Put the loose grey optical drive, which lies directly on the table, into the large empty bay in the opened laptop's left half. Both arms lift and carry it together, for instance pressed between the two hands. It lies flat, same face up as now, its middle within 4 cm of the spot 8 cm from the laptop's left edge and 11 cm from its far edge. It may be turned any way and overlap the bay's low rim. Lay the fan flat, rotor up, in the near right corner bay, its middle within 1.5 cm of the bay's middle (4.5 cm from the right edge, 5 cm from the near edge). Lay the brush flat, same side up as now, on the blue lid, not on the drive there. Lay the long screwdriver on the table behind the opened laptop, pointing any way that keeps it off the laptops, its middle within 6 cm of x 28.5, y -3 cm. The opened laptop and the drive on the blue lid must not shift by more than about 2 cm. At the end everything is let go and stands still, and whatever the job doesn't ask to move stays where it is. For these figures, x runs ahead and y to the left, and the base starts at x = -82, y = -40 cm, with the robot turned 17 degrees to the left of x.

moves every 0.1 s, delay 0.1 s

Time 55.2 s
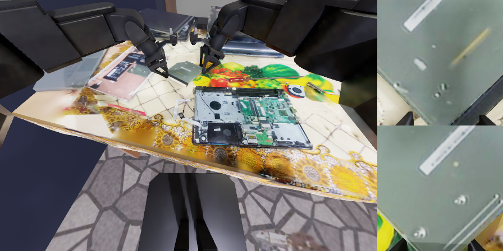C560 R513574364462592494483499599044e573515312 L474574358539592507517500402047e404517301

R497501499 L503502499
R497501499 L503502499
R497501499 L503502499
R497501499 L503502499
R497502499 L503502499
R497502499 L503502499
R497501499 L503502499
R497501499 L503502499
R497501499 L503502499
R497501499 L503502499
R497501499 L503502499
R497501499 L503502499
R497501499 L503502499
R497497499 L503497499
R497493499 L503493499
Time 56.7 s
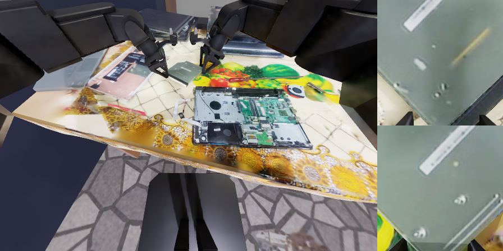C560 R513574364462592494484500599044e573514312 L474574358539592507518500402047e404517301

R497487499 L504487500
R497481500 L504482501
R497473501 L504473502
R497465502502499501506 L504465503
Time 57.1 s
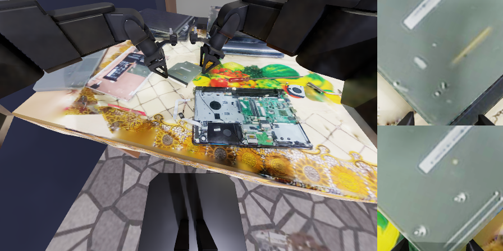C560 R513571363462592492484502599042e573512312 L473573357537593504518496402045e404516300

R498466503 L504464505504501499500
R498472502 L504468504504501499500
R498483501 L504478501502501498506
R498489500 L505483501502501498500
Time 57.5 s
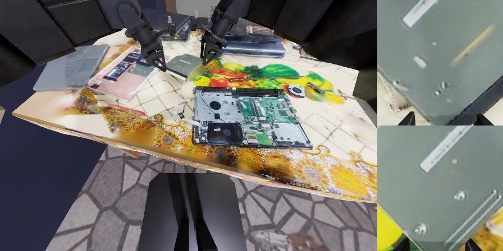C560 R513563364462592493484501599040e572508311 L473566358537593505519498402045e404513300

R497491500501499500506 L505486501
R497491500 L505486501
R497491501 L505486501
R496490501 L505486501
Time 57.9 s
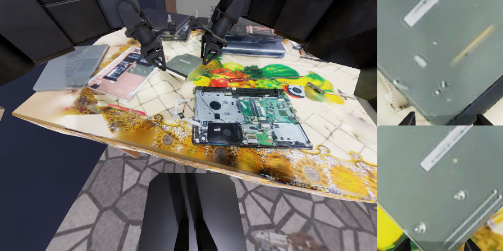C560 R513563364462592493484501599039e572507311 L473565358537593505519498402044e404512300

R496492501 L504488501
R497496500 L504492500
R497499499 L504495499
R497500499 L504496499
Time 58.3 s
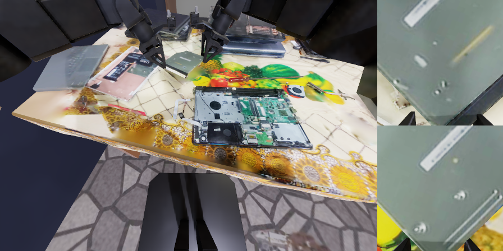C560 R513562364462592494484500599039e572506311 L473563358537593506519499402044e404511300

R497500499 L504496500
R497499499 L504497500
R497499499 L504498500
R497499499 L504499500
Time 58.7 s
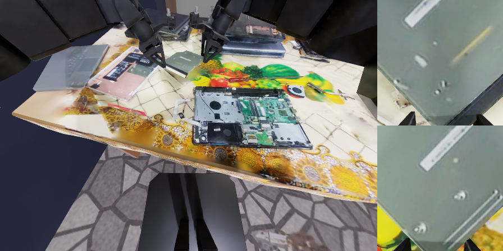C560 R513562364462592493484501599039e574506311 L473563358538592506519499402044e404511300

R497499499 L504499500
R497499499 L504499500
R497499500 L503499500
R497499499 L504499500
R497499499 L504499500
R497499499 L503499500
R497499499 L503499500
R497499499 L503499500
R500498493 L507498494
R504497487 L510497488
R510495474500498501506 L517496476
R513495466 L520496469500503500500
R508496471500497501500 L515497475500504500500
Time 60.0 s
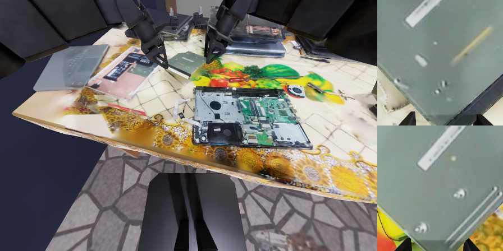C560 R518561358462592495487500599038e582505308 L478561352538592507521499402044e402510299

R508498470500497500500 L515499475500504500500
R509499467 L516500472500502500506
R510498466500497501500 L518500471500503499500
R511498465500497501500 L518500470500504499500
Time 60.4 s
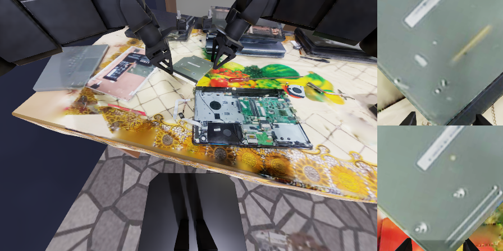C560 R524561347462593495488501599037e596504302 L483561342537593506518499402043e400510297

R511498463 L519501468
R510498466500497501500 L518501471500503499500
R510498466500497501500 L518501471500504500500
R511499464 L519501469e503496502
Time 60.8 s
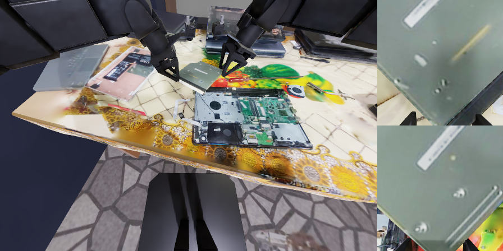C560 R530561337462592495489501599037e606504295 L489561331538592506517499402043e400510297

R510499466 L518501471
R511499466501498500500e524505481 L519501471500504500500
R513499464e526506479 L521502469500503500500
R512498467 L520502472500503500500
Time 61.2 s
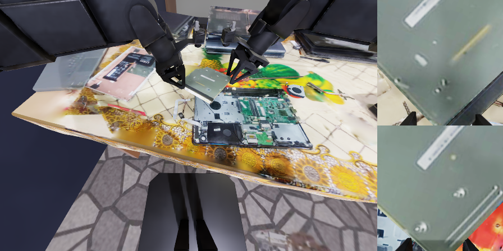C560 R535560326463593496489500599037e615504288 L495560321538592506517500401042e401509298

R511500466499498501506 L520503471500504500500
R512500464 L521503470500503500500
R511500466 L520502472500504500500
R509506470 L518508475500504500500
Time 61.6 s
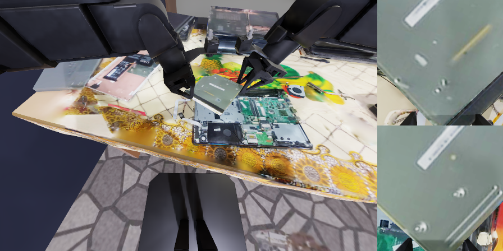C560 R541560316463593496490500599036e623505280 L501560311537593505515499401042e405509300

R506511474 L515513480
R504511478500499502500 L513514483500503499500
R500514485 L509515492
R497515491 L506517497
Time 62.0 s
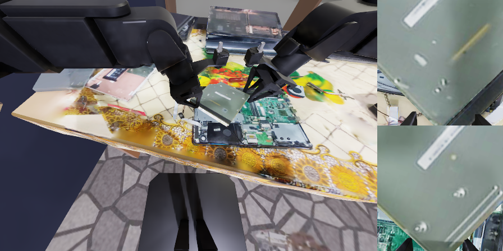C560 R544564311462593497490499600036e626507276 L503563306538592506514500401042e407510302

R496514493 L505517499
R496511494 L505514499
R496509494 L505512500
R496509495 L505512500
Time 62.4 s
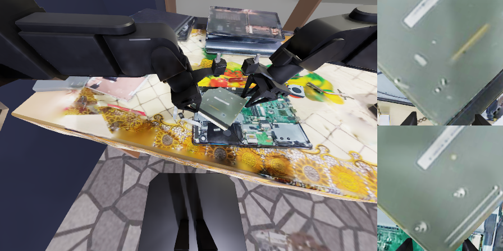C560 R544568311462593497490500600036e627509276 L503568306538592505514500401042e407512302

R496507495 L505510500
R496504495 L505507500
R496501495 L505505501
R499501496500498501514 L502504501500501500514
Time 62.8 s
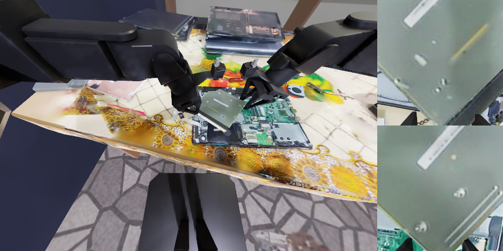C560 R543570310462592496489500599038e627510276 L503569306538592505513500401044e407513302

R502500496500498501514 L499503501500501500513
R504501498500500500509 L498503501500500500508
R506501501500501499505 L496505502499499501505
R506502501500501499505 L494507502499499502505
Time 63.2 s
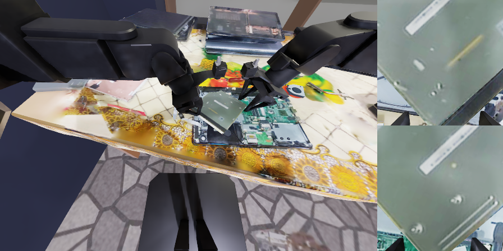C560 R543569309461592495487500599050e627510276 L504568305540591505511500401055e407513302

R506502502 L494507503
R506502502 L494507504499498502500
R506502503 L494508503499498502500
R506502502 L495507504
R505502502 L496505503
